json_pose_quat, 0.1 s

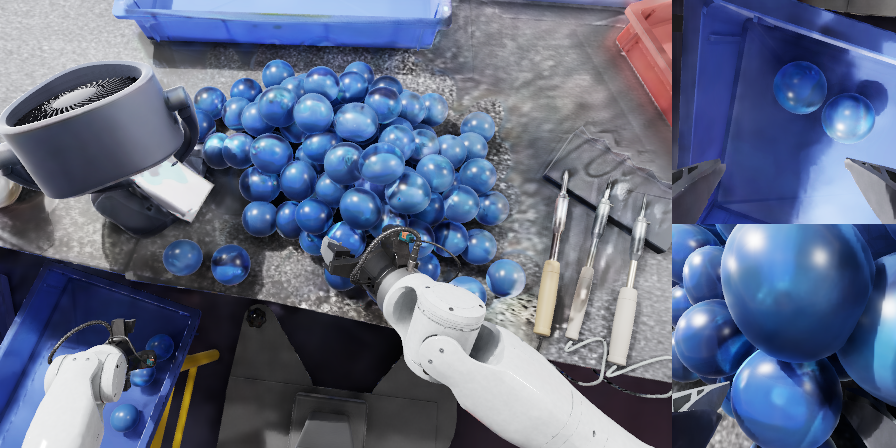R 387 7 65, 55 49 -67, 22 -86 -45, 74. L 158 455 -218, 15 22 -96, -98 -11 -18, 78. Camera 212 5 765, 28 4 -96, 14 -99 0
{"right": {"position": [0.387, 0.007, 0.065], "rotation": [0.259, -0.914, -0.031, -0.311], "gripper": 0.074}, "left": {"position": [0.158, 0.455, -0.218], "rotation": [0.136, -0.746, 0.652, 0.016], "gripper": 0.078}}

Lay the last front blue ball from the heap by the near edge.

{"right": {"position": [0.391, 0.012, 0.059], "rotation": [0.262, -0.913, -0.030, -0.310], "gripper": 0.046}, "left": {"position": [0.158, 0.456, -0.218]}}
